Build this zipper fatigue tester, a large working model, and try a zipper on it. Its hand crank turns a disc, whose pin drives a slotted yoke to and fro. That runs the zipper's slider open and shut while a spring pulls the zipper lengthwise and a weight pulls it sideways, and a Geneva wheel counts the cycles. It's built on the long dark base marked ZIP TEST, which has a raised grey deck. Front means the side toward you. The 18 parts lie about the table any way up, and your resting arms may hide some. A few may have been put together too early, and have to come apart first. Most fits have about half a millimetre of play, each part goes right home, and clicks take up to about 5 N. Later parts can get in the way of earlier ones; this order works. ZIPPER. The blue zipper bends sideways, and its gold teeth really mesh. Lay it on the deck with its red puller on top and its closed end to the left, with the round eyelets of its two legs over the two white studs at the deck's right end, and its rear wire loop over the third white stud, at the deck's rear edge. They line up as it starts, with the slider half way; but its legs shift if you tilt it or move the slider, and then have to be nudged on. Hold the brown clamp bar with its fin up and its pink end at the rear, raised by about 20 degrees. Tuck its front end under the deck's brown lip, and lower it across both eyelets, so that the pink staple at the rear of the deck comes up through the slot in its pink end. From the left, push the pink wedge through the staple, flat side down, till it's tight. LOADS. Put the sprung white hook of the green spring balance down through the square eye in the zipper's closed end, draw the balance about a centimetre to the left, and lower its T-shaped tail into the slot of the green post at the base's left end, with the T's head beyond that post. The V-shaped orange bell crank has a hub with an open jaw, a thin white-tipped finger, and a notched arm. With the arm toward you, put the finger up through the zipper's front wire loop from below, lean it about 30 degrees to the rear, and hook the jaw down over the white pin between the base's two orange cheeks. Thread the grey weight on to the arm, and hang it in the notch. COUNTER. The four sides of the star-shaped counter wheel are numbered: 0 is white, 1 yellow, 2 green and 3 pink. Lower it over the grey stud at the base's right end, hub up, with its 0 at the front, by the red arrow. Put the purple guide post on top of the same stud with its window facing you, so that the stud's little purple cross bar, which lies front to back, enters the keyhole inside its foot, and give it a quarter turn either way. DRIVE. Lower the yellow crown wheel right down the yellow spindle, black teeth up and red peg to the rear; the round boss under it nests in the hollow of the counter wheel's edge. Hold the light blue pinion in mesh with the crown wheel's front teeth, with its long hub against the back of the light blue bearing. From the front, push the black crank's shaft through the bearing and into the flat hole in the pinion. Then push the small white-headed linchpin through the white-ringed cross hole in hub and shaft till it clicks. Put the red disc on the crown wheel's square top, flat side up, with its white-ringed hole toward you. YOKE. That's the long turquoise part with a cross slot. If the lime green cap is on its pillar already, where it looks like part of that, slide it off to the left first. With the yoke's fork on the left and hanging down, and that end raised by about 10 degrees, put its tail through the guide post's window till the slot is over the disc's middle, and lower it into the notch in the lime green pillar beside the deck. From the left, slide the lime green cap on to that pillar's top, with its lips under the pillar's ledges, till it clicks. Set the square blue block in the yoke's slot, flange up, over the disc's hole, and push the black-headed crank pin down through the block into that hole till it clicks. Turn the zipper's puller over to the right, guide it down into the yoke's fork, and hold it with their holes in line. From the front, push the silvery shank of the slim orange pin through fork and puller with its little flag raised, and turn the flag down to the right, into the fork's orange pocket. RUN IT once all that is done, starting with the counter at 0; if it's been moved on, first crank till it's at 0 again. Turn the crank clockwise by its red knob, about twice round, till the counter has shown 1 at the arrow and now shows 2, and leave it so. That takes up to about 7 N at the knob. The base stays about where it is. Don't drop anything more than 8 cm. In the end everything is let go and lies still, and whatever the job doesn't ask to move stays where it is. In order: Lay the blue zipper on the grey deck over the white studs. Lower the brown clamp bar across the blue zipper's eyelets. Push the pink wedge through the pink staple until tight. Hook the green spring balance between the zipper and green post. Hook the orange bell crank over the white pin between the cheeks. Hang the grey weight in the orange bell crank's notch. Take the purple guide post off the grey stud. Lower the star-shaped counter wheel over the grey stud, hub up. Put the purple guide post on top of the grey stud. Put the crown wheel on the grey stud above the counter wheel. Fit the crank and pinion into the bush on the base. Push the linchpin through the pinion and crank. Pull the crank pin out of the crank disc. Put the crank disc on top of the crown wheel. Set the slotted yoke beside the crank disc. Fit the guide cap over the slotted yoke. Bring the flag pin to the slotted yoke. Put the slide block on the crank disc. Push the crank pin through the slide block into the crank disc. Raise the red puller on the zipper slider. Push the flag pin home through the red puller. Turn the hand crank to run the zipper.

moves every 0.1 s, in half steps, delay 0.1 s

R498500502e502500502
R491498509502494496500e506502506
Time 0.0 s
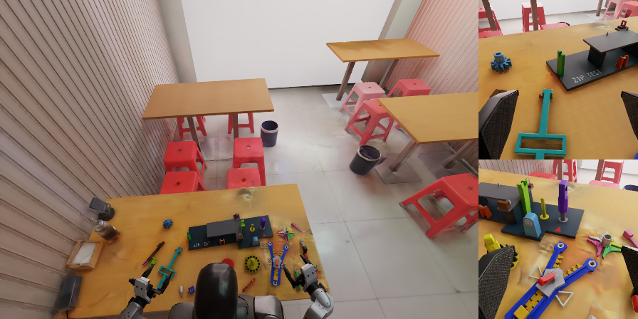C548 R545734316455525586589503546083e538739247 L410734308531525592595498469082e429744244

R483498519507486492500e511502515
R474496530509478487500e516502523
R465496538511472483500e522502532
R453496545514466479500e525502540
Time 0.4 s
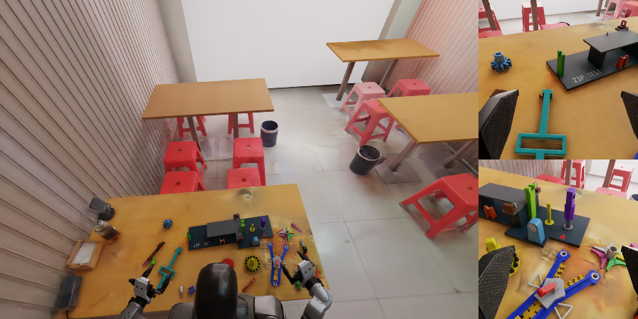C548 R541733320448522582584497554083e540739250 L410734308531525592595498469082e429744244

R442498548516462475500e525500546
R432498547518456469500e528498552
R425500545523452466500e528494556
R417502540523448460500e529490562
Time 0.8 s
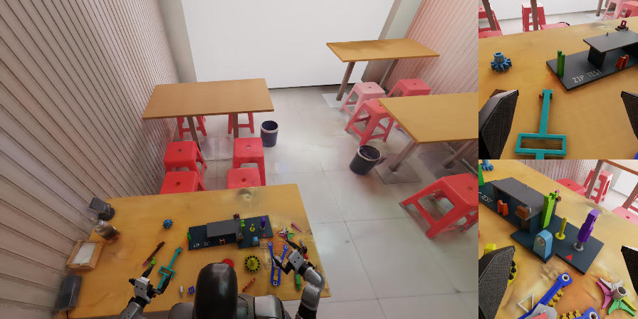C548 R531732328433523570567479571083e545739259 L410734308531525592595498469082e429744244

R413508534525444456500e529484564
R412514526526442450500e529478568
R417524516526440448500e525472566
R423532508528438444500e523466566
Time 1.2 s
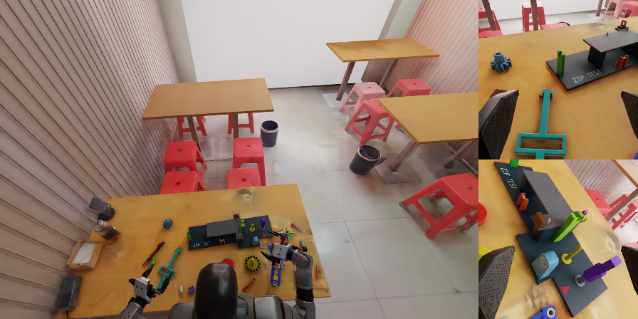C548 R516733334420534549530452583083e550736271 L410734308531525592595498469082e429744244

R434542499527438440500e521460564
R448550492527438438500e518456559
R469556488525440436500e514452553
R489560485523442436500e513450547
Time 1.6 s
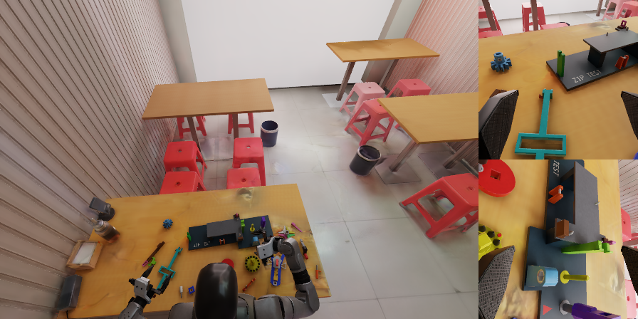C548 R506739335423558525478438575083e554728282 L410734308531525592595498469082e429744244

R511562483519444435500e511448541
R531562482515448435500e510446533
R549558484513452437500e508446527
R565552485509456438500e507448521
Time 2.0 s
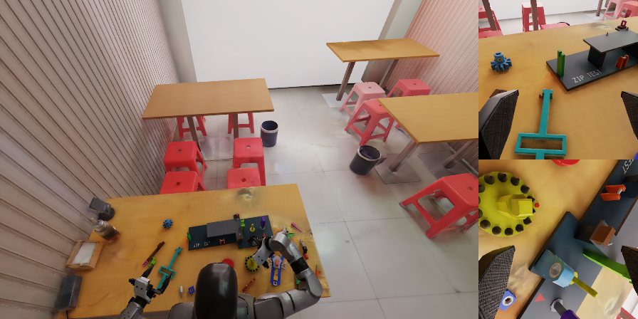C548 R508749332446583510432449552083e556719289 L410734308531525592595498469082e429744244

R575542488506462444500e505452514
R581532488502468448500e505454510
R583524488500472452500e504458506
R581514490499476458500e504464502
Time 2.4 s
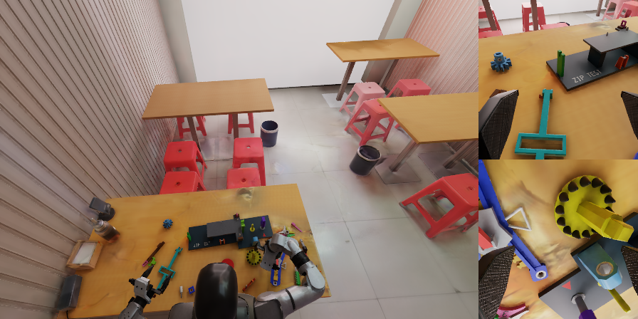C548 R521756329475597503409476533083e557710292 L410734308531525592595498469082e429744244

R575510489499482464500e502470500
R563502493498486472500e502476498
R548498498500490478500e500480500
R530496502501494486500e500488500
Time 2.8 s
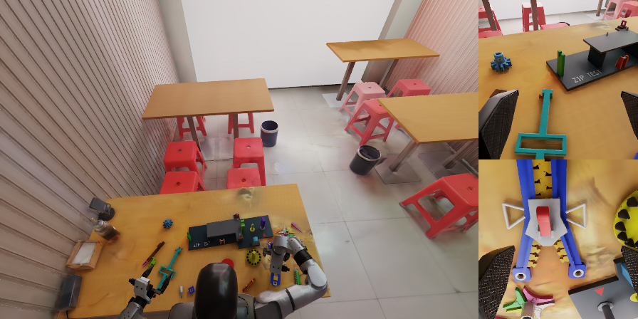C548 R533759326496600498402496521083e558705292 L410734308531525592595498469082e429744244

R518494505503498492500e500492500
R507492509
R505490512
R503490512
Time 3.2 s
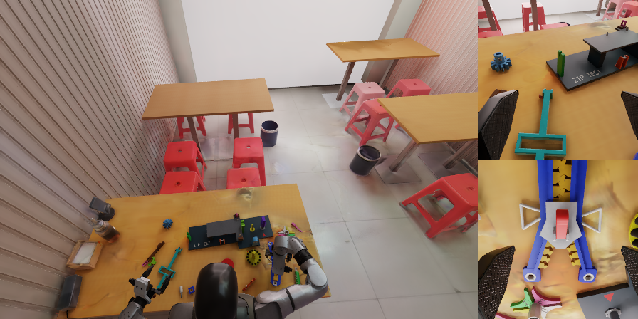C548 R535759325500600497402500519083e558704292 L410734308531525592595498469082e429744244

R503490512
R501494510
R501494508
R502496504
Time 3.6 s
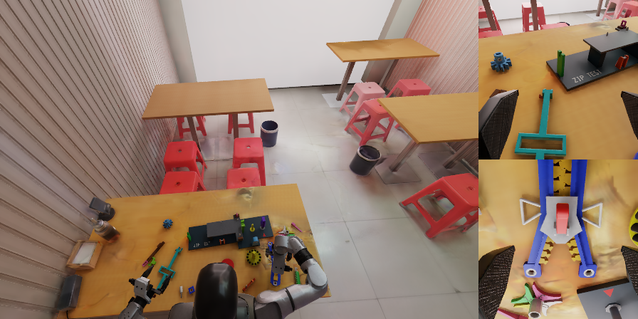C548 R535758326500600499402500520083e558704292 L410734308531525592595498469082e429744244

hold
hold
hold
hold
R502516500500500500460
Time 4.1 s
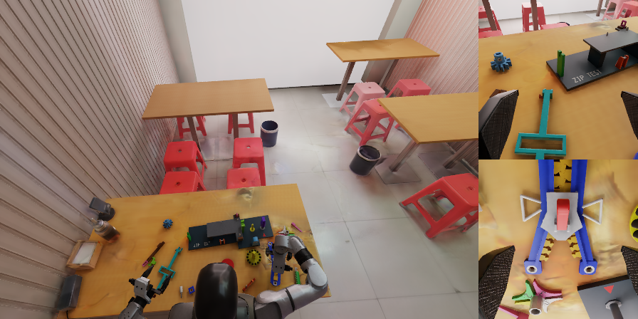C548 R535758327500600499402500520083e558704292 L410735308531525592595498469082e429744244

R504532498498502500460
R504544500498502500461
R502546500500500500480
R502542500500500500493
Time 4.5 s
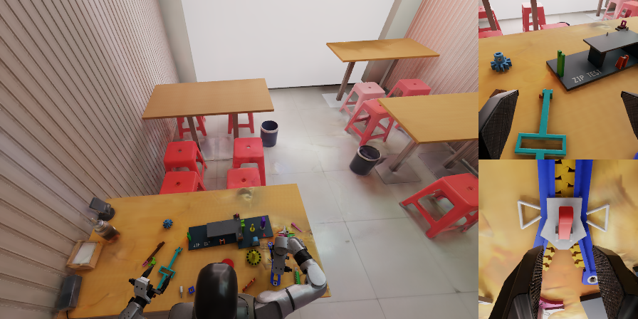C548 R536763327500600498402500520033e557706292 L410735308531525592595498469082e429744244

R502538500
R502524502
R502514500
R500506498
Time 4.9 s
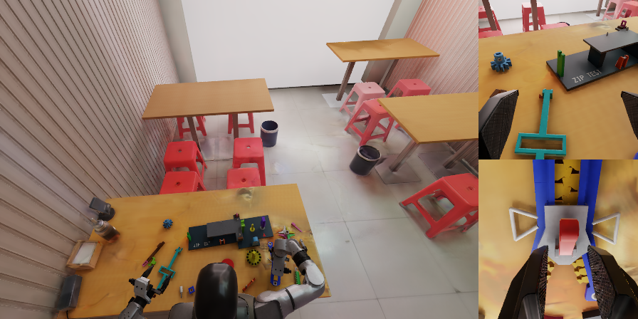C548 R536769327500600499402500520029e557709292 L410735308531525592595498469082e429744244

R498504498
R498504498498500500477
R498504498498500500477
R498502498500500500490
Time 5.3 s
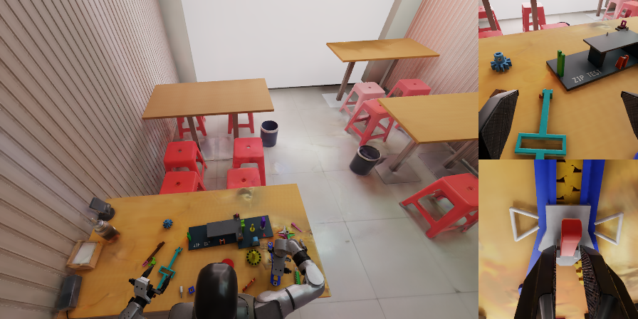C548 R536769327500600499402500520016e557710293 L410735308531525592595498469082e429744244

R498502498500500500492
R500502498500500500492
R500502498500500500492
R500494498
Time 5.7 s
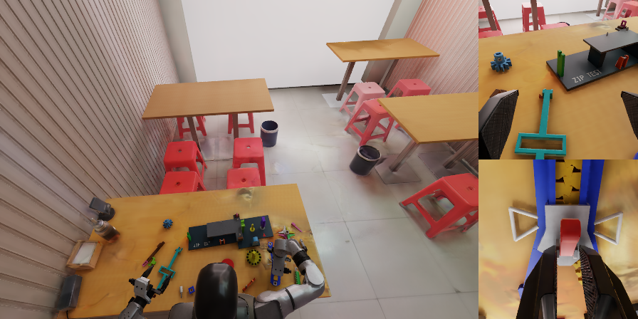C548 R536769327500600499402501520015e557710292 L410735308531525592595498469082e429744244

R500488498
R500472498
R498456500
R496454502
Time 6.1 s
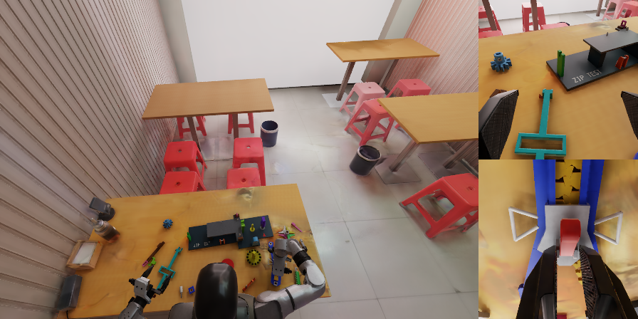C548 R537767327501600499402501521015e557708292 L410735308531525592595498469082e429744244

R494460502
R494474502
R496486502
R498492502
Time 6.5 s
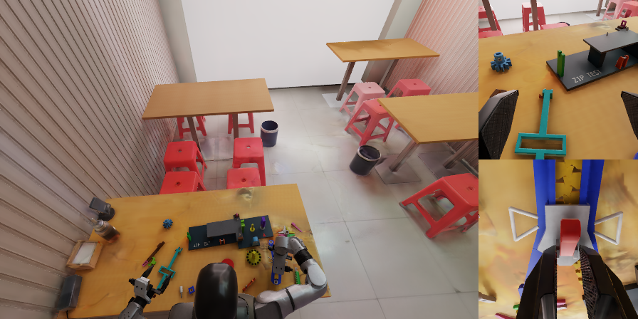C548 R536761327501600498402501521015e558705292 L410735308531525592595498469082e429744244

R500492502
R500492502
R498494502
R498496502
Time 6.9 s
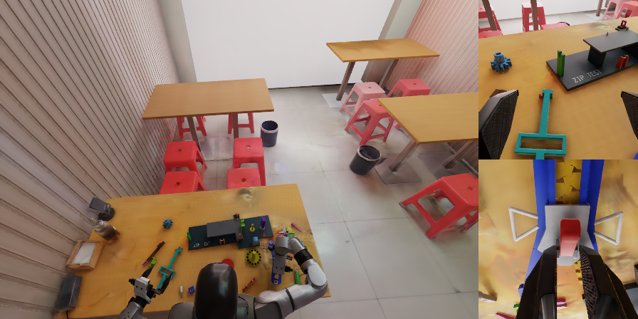C548 R536761327500600498402501521015e558705292 L410735308531525592595498469082e429744244

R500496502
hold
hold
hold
